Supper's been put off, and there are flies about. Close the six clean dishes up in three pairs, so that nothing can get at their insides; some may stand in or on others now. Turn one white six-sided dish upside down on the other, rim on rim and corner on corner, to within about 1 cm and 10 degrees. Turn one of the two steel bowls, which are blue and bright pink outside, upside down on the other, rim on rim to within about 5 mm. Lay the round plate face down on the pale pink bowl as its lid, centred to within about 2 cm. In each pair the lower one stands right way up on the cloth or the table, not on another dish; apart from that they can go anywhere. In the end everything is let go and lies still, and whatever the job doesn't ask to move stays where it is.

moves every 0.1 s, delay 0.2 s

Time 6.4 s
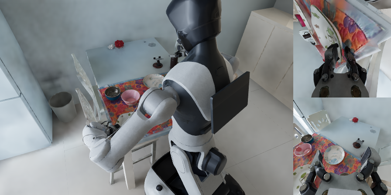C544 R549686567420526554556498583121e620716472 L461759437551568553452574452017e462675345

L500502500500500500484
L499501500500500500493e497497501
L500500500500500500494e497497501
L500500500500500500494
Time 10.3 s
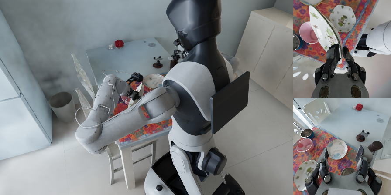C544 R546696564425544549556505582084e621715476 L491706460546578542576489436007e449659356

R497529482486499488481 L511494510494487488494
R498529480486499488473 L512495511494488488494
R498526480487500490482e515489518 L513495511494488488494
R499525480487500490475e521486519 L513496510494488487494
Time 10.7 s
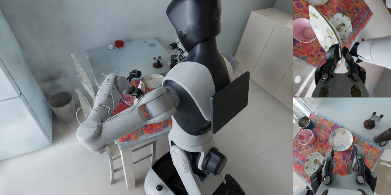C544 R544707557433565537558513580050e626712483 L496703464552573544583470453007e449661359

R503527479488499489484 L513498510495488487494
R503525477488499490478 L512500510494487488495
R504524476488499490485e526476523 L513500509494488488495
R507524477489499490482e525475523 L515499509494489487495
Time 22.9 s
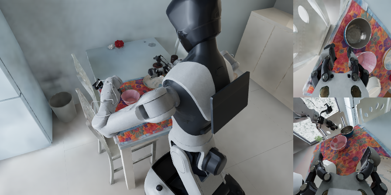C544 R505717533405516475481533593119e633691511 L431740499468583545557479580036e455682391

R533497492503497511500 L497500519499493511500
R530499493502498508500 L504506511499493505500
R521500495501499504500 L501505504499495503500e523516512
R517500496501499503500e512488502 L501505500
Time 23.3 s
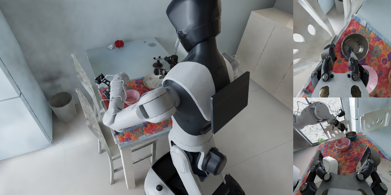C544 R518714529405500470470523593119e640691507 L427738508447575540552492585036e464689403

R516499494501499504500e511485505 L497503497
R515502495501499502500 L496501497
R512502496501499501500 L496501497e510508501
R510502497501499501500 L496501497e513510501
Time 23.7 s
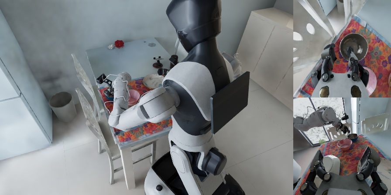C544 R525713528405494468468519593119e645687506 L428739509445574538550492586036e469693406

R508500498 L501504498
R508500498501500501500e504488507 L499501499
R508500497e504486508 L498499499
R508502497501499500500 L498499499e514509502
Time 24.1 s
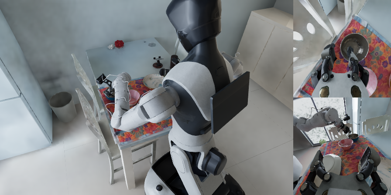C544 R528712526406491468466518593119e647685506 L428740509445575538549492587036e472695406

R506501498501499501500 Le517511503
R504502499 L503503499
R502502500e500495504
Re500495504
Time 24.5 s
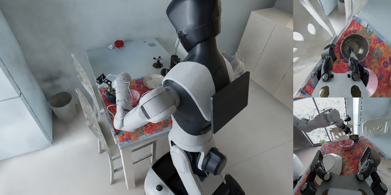C544 R531712525406490467465516592119e648682507 L428740509445574538549493587036e475697407

hold
hold
hold
hold
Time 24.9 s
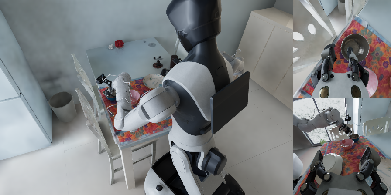C544 R531712525406490466465516592119e648681508 L427740508445574538549493587036e475698407

hold
hold
L499506501
L499513502
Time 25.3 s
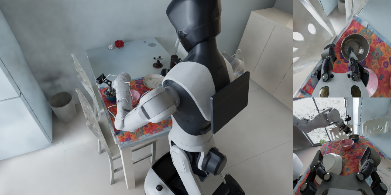C544 R531712525406490467465516592119e648681508 L427740508445574538549493587036e476698407

L500520501
L500520500e519509506
L500517500e520509506
L501513499
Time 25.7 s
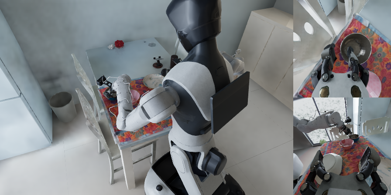C544 R531712525406490467465516592119e648681508 L427744509444574538550493586036e478699408

L499509499500499499493
L499508500500499499493
L501509500500500499495e511504504
L501509500e513504504
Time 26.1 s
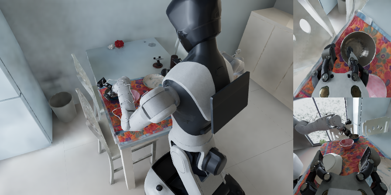C544 R531712525406491467465516592119e648681508 L427749510445574538549493587032e483701409

L502509499
L500508499
L499507500
L500505500500500500471
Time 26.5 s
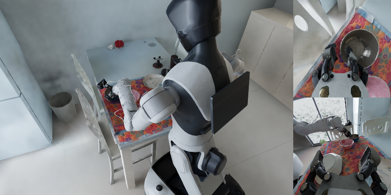C544 R531712525406491467465516592119e648681508 L427752510445575538549492587029e487702411

L500502500500500500471e505501502
L500501500500500500484e505501502
L501502499
hold
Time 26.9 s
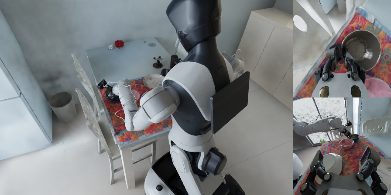C544 R531712525406491467465516592119e648681508 L427753510445574538549492587005e488702411

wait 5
Le487496496
Le473491493
Le467486493
Le466482495
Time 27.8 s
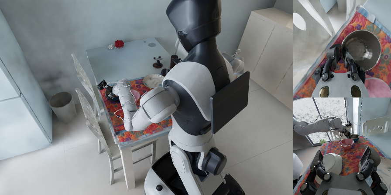C544 R531712525406491467465516592119e648681508 L427753510445575538549491587005e485702410

L496499497e464478496
L491499493498498503497e462474497
L488499490497498504497e462470498
L488500489497498504497e461465500
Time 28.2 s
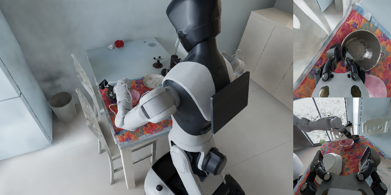C544 R531712525406491467465516592119e648681508 L430753512448575540550488586005e475697409

L491502490497498502497
L491504488497497502497e469471500
L491504488498497501497e470473499
L490503488498497502497e472474499
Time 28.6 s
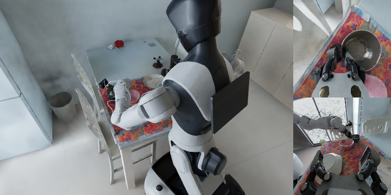C544 R531712525406491467465516592119e648681508 L430752513447575540551490585005e471694409

L489504486497497502497
L488505485497496502497
L489505485497496501497e478479498
L491505486497497501497e478479498
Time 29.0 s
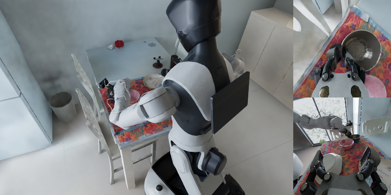C544 R531712525406491467465516592119e648681508 L430752513447574541552490585005e470692409

L489504485497497502497
L487504484497496502497
L488505484497496501497e482483498
L497507490497498499497e485485500
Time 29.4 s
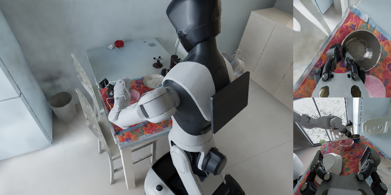C544 R531712525406491467465516592119e648681508 L429752513446574541551490585005e468691409

L500506492497500500497
L502506494
L501505495
L501503497
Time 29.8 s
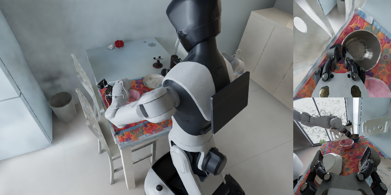C544 R531712525406491467465516592119e648681508 L427752511444574538550492586005e465688409

L501502499
L500501499
hold
hold
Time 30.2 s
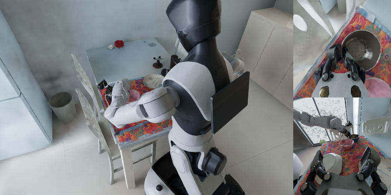C544 R531712525406491467465516592119e648681508 L427753510445574538549492587005e464687409

R495500499 L500495499
R490500497 L501489500
R484500494499500501500 L501481500
R480500492 L503476501501499497497
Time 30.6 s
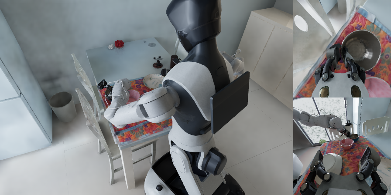C544 R530713525406491467466516593119e648682508 L427751509444574537550494586005e465688408

R482499493e490504506 L505474504503500495497
R486498495e491500507 L507472509505501495497
R493498497 L511474513508503492497e502504496
R497499498 L514474517511505489497
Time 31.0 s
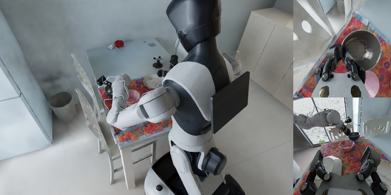C544 R523713523406490467466517593119e644684509 L428743510448576539550490586005e467691406

L520481516512505487497
L522483515512505486497
Re498495506 L524486513512506486497
Re498493506 L525486512512506486497e515514494
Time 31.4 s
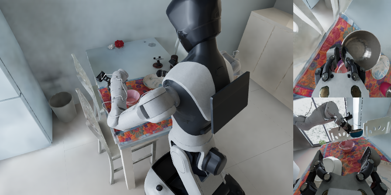C544 R522713523406490467466516592119e644684510 L435734517463576553552470580005e468693405

L527489510512506486497e518516495
L528490510513505486497
L528492508512505486497
L529492507512506486497
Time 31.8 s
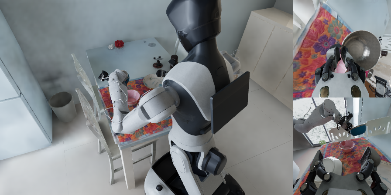C544 R522713522406490467465516592119e643683511 L447728522484571569551446567005e473698402

L530493505512506486497
Re498494506 L531495504512505486497
Re498493506 L532497503512505486497
L533498502512506485497
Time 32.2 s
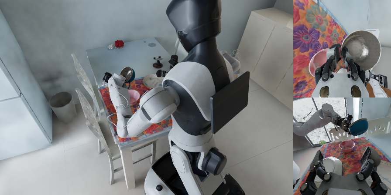C544 R522713522406490467465517592119e643682511 L459725525504559581543426552005e480703399

L533500500511506486497
L534502499511505486497
L535503497511505486497
L534504496510505486497
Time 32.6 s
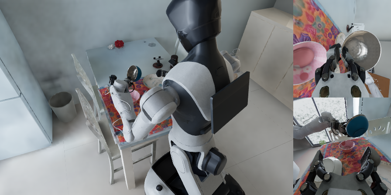C544 R522713522406490467465516592119e643681513 L474723526523541588531411534005e488707397

L534505496510505487497
Re498494505 L534506496510505487497
Re498494505 L534508494509505488497
L529507494508504490497
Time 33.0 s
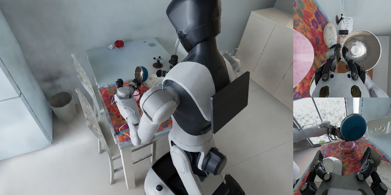C544 R522713522406490467465517592119e643681513 L488724525536521591515403517005e496710394

L520505495505503493497
L516505496504502494497
L516504496504502494497
L515505496503502495497
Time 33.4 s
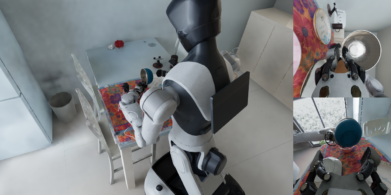C544 R522713522406490467465516592119e643680514 L499726523543507590503400506005e502712393

L512504497503501496497
L509502498502501497497
Re498495504 L508502498501501497497e500500499
Re498495505 L507501498502501498497
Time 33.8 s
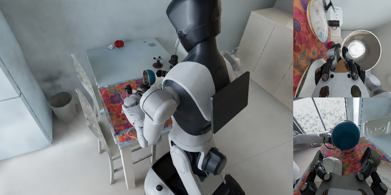C544 R522713522406490467465517592119e643679514 L504728521545500589497400502005e505712393

L508503498502501498497
L507503498502501498497
L507502498
L504501499
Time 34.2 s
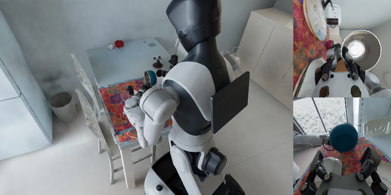C544 R522713522406490467465516592119e642678515 L507728520546496589494400499005e505712393

L502499500
hold
hold
R495502499499500501500
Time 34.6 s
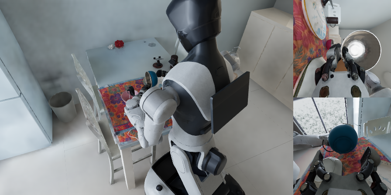C544 R522713522406490467465517592119e642678515 L508729520547496588494400499005e506712393

R491503497498501501500
R486504494
R483505492499501501500
R489503494
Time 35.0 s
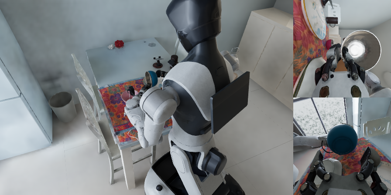C544 R520713522406489468466517592119e641680515 L508729520547496588494400499005e506712393

R491502495
R489502496
R488500495
R491500496
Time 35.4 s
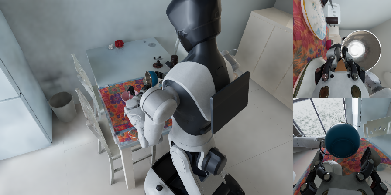C544 R515714520406487469467518593119e638683515 L508729520547496588493400498005e506712393

R492500497
R492500497
R493500497
R494501497
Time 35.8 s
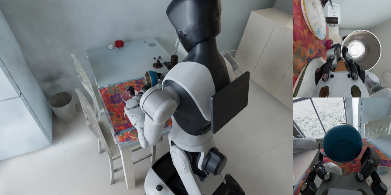C544 R511714518406487469467518593119e636684515 L508729520547496588493400498005e506712393

R494501498
R496501499500500500460
R499500499500500500460
R500501499500500500460
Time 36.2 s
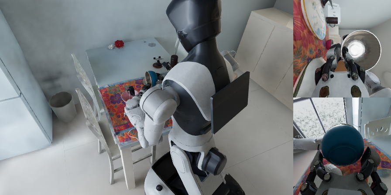C544 R509714518406487469467518593117e635685515 L508729520547496588493400498005e506712393

R500501500500500500460
R500501500500500500460
hold
hold
